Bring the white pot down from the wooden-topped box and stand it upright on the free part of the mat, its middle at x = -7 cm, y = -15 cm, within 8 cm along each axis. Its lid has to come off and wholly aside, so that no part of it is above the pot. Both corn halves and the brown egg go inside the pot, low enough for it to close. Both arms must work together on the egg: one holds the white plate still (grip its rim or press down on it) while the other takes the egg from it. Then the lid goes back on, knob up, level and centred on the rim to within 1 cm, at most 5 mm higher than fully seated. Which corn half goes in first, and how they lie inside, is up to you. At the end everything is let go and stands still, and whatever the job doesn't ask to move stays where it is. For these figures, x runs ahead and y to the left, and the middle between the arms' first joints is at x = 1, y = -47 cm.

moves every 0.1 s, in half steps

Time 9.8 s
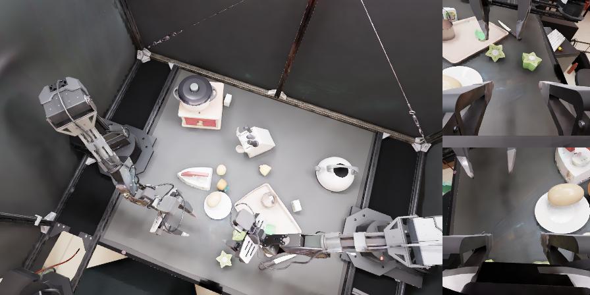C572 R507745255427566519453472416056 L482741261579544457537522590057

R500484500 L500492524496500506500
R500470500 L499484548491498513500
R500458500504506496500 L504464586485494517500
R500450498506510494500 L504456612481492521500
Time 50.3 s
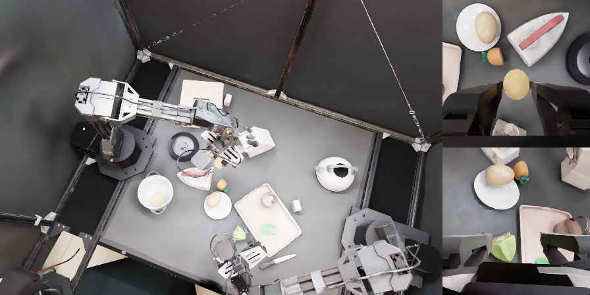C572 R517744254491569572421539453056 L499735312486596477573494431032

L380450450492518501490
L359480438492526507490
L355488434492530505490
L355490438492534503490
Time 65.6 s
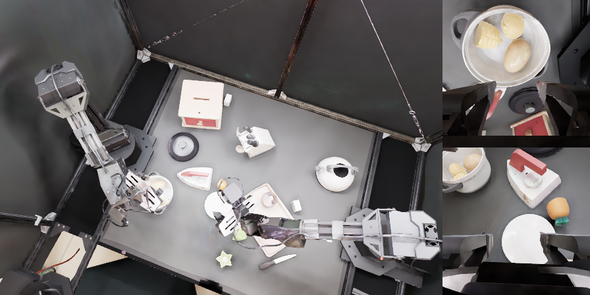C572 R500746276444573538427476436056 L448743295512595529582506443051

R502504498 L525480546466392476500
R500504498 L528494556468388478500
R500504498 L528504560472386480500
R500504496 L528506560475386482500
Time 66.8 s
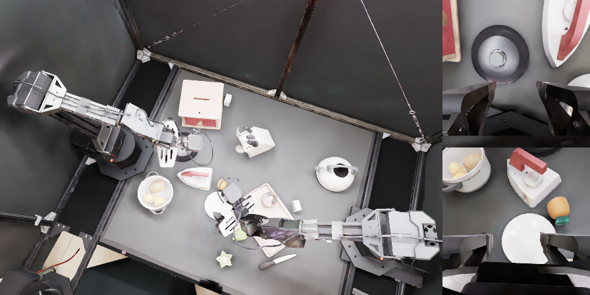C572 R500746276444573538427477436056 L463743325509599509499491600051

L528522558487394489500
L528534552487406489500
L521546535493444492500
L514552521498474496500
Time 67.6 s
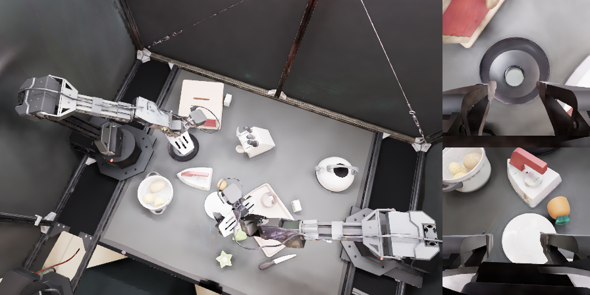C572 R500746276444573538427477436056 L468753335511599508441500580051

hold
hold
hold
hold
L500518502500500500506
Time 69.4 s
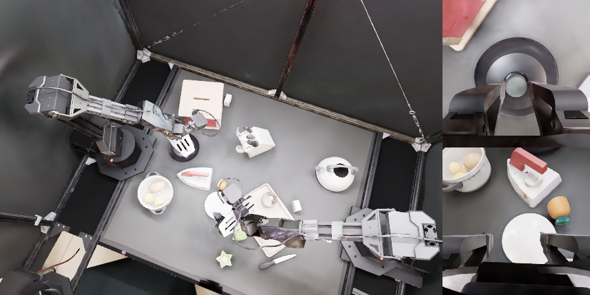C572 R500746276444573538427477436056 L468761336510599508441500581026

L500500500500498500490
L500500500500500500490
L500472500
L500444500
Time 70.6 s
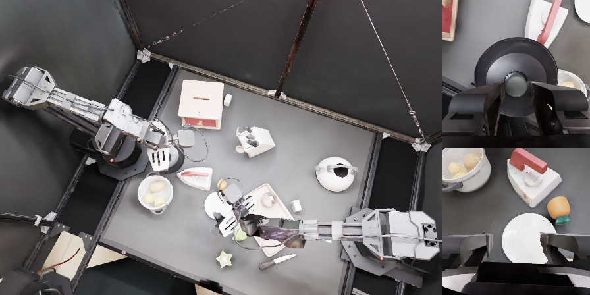C572 R500746276444573538427477436056 L458729314512599502486500599026

L444488366498574498490
L444500362498574498490
L456532385498560498490
L468560412500544498490
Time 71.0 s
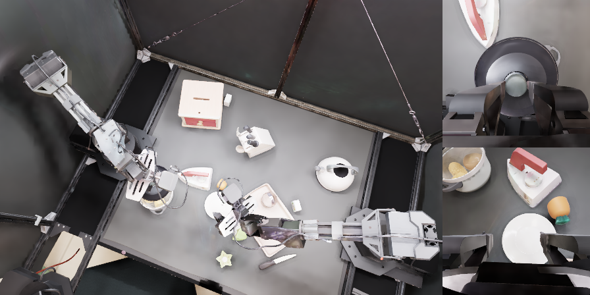C572 R500746276444573538427477436056 L449732293513599496527500596026

L483566453500522500490
L493558480500510500490
L500534494
L500516498
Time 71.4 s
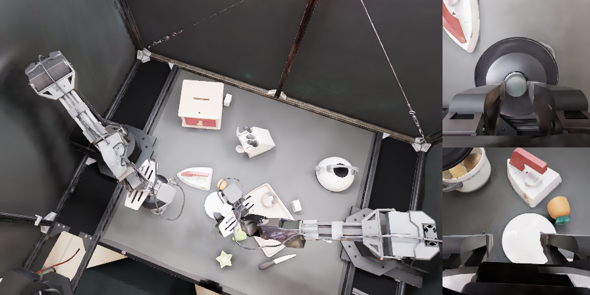C572 R500746276444573538427477436056 L447740289513599495533501594026

L500504498
hold
hold
hold
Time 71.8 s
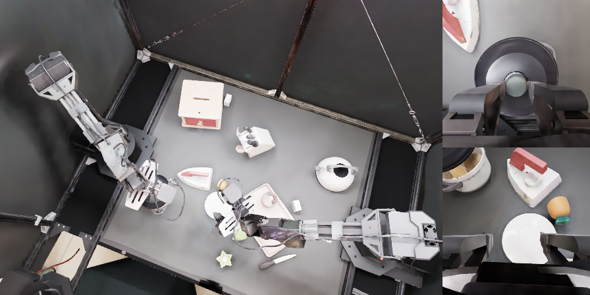C572 R500746276444573538427477436056 L447741289512599495533500594026

hold
hold
L500514498
L500528498
L498532498
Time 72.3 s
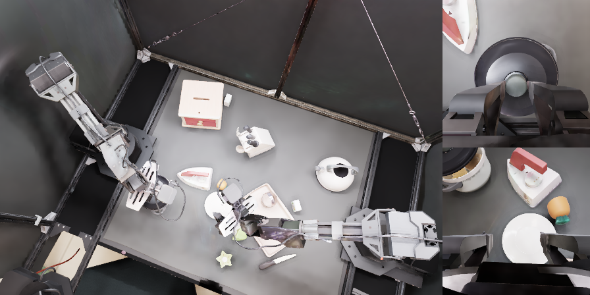C572 R500746276444573538427477436056 L447743289513599495533501594026

L498528500
L498518502
L498508502
L496506504
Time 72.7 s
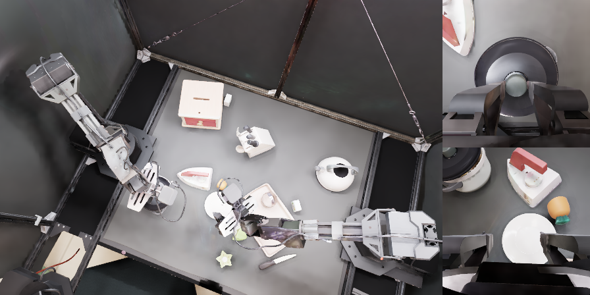C572 R500746276444573538427477436056 L448745288514599494534501594025

L494506504
L494506504
L494506506
L496504504
L496506504
L496504504
L496504504
L496504504
L496504504
L496504504
L496504504
L495502508
L495500510
L497500508
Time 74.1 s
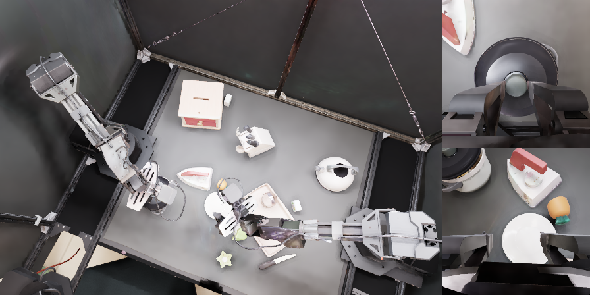C572 R500746276444573538427477436056 L447746289513599494533501594025

L496500506
hold
hold
hold
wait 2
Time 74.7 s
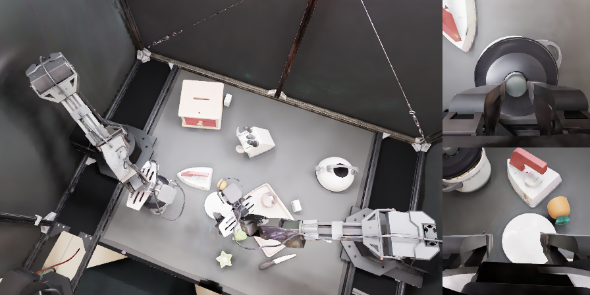C572 R500746276444573538427477436056 L447746290512599496534500594025

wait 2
L504502498
L506508498
L506508500
L502506500
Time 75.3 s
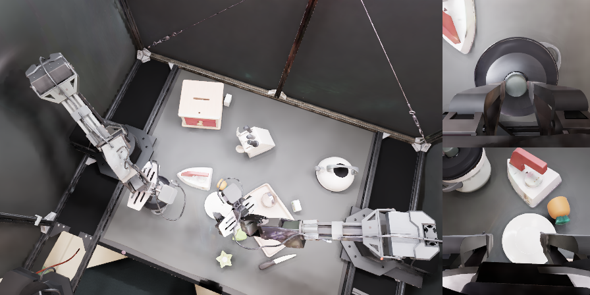C572 R500746276444573538427477436056 L447746290513599495534501594025

L500504502
L498504500
L498504502
L498504502
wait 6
L500502500502500500524
L500502500502500500524
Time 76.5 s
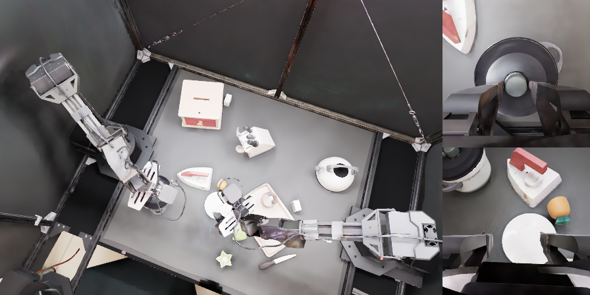C572 R500746276444573538427477436056 L447747290513599495533500594039

L500500500500500500516
hold
L500468500
L500436502
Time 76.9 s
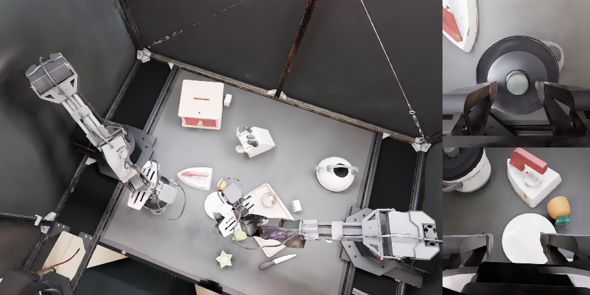C572 R500746276444573538427477436056 L447745291512599496533499594047

L522410526
L540402551
L556418576
L560436586
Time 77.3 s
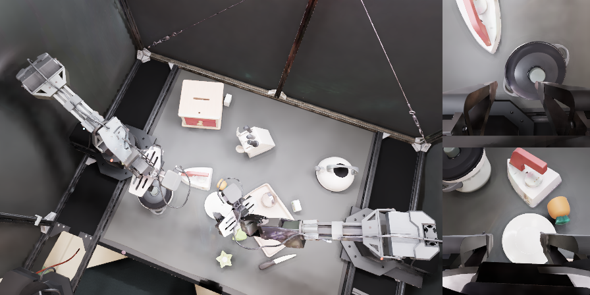C572 R500746276444573538427477436056 L453731300512599496536500593047

L551454569
L540464549
L522476523
L513486507
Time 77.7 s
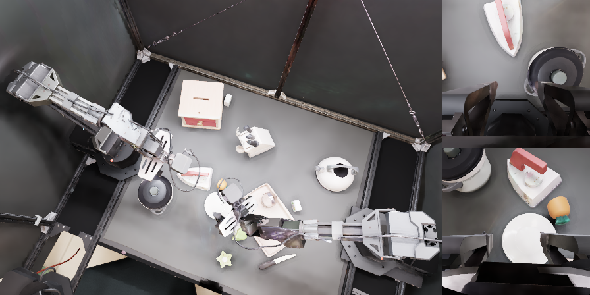C572 R500746276444573538427477436056 L458727308512599496534500594047

L508488499
L506490498
L506490498
L506490498
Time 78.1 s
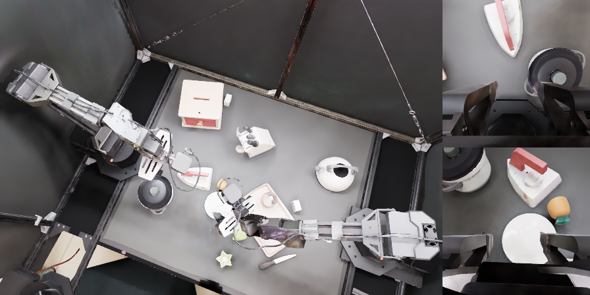C572 R500746276444573538427477436056 L459727308512599496534500594047

L504494498
hold
hold
hold
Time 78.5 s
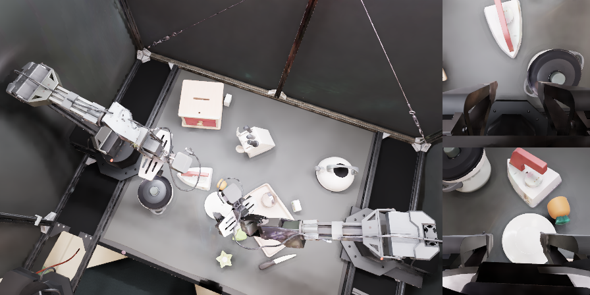C572 R500746276444573538427477436056 L459726308512599495534500594047

hold
hold
hold
hold
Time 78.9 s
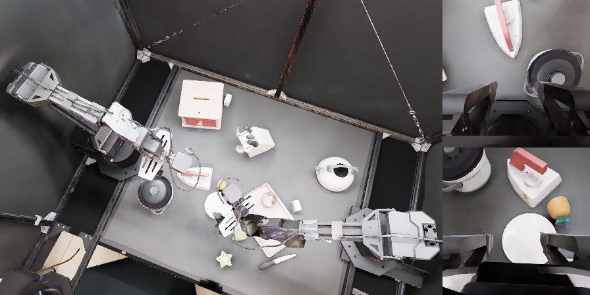C572 R500746276444573538427477436056 L459726308512599495534500594047

hold
hold
hold
hold
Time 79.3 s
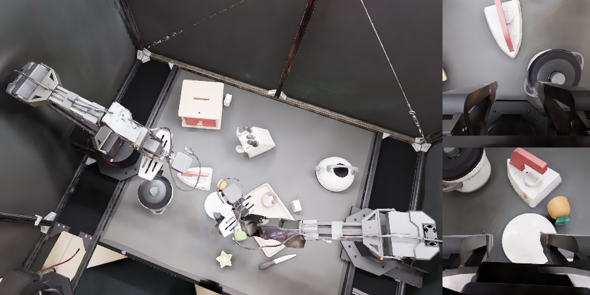C572 R500746276444573538427477436056 L459726308512599495534500594047

hold
hold
hold
hold
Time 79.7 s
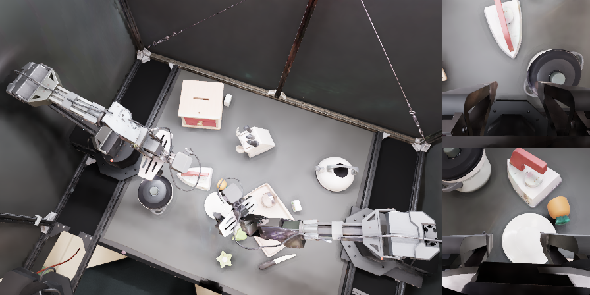C572 R500746276444573538427477436056 L459726308512599495534500594047

done
